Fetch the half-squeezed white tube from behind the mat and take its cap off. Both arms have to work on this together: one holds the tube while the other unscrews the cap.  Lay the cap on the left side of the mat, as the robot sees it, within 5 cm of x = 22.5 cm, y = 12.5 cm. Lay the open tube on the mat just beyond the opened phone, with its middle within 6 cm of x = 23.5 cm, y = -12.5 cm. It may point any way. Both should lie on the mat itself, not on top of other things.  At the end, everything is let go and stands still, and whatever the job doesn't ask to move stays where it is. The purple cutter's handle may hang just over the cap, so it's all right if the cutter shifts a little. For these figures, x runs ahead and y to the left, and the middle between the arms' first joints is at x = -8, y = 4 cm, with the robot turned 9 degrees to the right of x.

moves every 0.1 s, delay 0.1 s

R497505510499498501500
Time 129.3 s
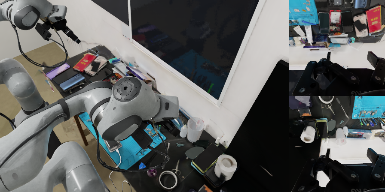C549 R519667363537588531438498579087e393623281 L406669501536589528438501579087e297622399

R494511520498497501500
R492516530498496502494
R493516532498496502494
R492516532497496502500
R495509521498498501500
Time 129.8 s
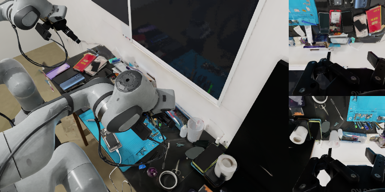C549 R516673375532590529433500574081e399617283 L406669501536589528438501579087e297622399

R495509521499498501500
R493512524498496502500
R491518534497495503500
R496510523499498502500
R496508520499498501494
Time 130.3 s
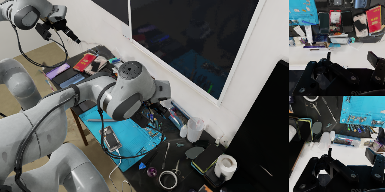C549 R512680388527592527429500570081e408609288 L406669501536589528438501579087e297622399

R492511524498496501494
R490518534497495502500
R497511523498497502500
R496509520499498502500
R492511524498497502500
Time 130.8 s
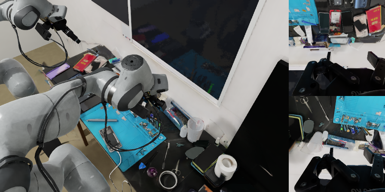C549 R509686400523594525424501565075e417602295 L406669501536589528438501579087e297622399

R490518533497495502500
R496511524498497501500
R496509521499498501494
R492511524498497502494
R490518533497495503500
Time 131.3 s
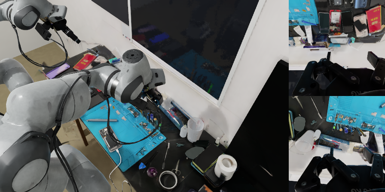C549 R505693412519595523420501560071e425598304 L406669501536589528438501579087e297622399

R497511523498497502500
R496509521499497501500
R492511524498497501500
R490518533497496502500
R498512523498497501500
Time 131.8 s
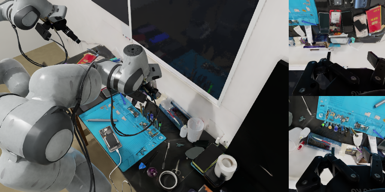C549 R500700426514597520416501554069e435595316 L406669501536589528438501579087e297622399

R497509520499497501500
R493511523498496501500
R491518533497496502500
R497513523498498502500
R498512519498497501500
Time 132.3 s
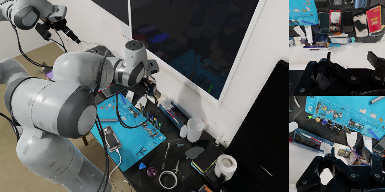C549 R497708439509598517413500549069e444596330 L406669501536589528438501579087e297622399

R494515520498496501500
R492524529497496502500
R498517521498498502500
R500516516
R497520516
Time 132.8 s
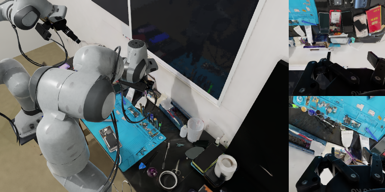C549 R495716449506599514410499544069e453599342 L406669501536589528438501579087e297622399

R495530522499499500500
R499521517
R502518512
R500523511
R498534514
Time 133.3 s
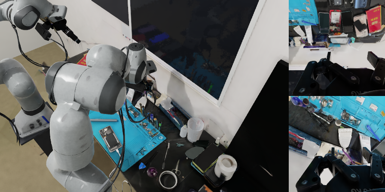C549 R493727456505599513410499543069e459603351 L406669501536589528438501579087e297622399

R501525512
R503516507
R502513504
R501518504
R503516504
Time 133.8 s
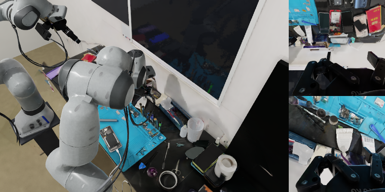C549 R493739461505599513410499543069e464608359 L406669501536589528438501579087e297622399

R502510503
R501508502
R501507502
R502507502
R501507503
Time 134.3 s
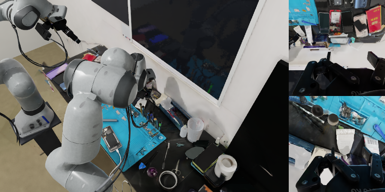C549 R493744461505599513410499543069e466611362 L406669501536589528438501579087e297622399

R501508503
R501505502
R501502501
hold
hold
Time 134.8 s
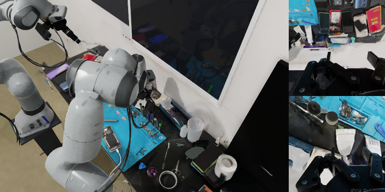C549 R493747462505599513410499543069e466613364 L406669501536589528438501579087e297622399

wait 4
R501505501
R502511502
R502520504
R503524505
R502516504
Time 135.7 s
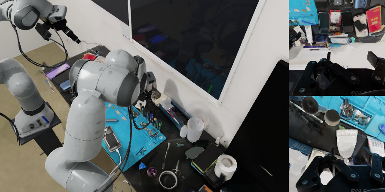C549 R494752463506599513410499543069e468615366 L406669501536589528438501579087e297622399

R501512503
R501511502
R501514502
R501513503
R501506502
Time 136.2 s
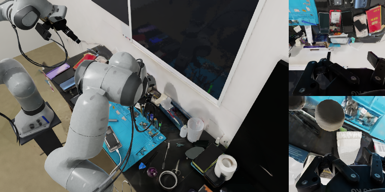C549 R495759464506599513410499543069e469619371 L406669501536589528438501579087e297622399

R500505502
R501506502
R501509502
R500507502
R500505501
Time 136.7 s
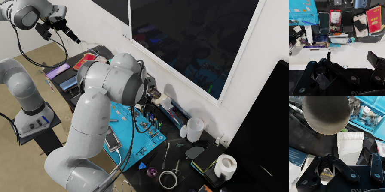C549 R495762464506599513410499543069e470621372 L406669501536589528438501579087e297622399

R500503501
R501502501500500500460
R500502501501500500460
R500501501500500500460
R500501500500500500460
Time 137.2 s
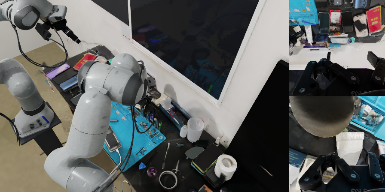C549 R495763465506599514410499543056e470622373 L406669501536589528438501579087e297622399

R500501499500500500460
R500502499500500500460
hold
R503500497499500500490 L505504497499504499500
R506498494498500501490 L509508495499508498500
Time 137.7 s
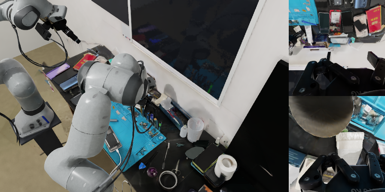C549 R495763465506599514410499543056e470622373 L406669501537589528439500579087e297622400

R511497487497500502490 L517515491497513495491
R513496483497500502490 L521519489496516494491
R509495484 L523520488496518493490
R505496487 L523519489496518494500
R499485495 L522518489496517494493
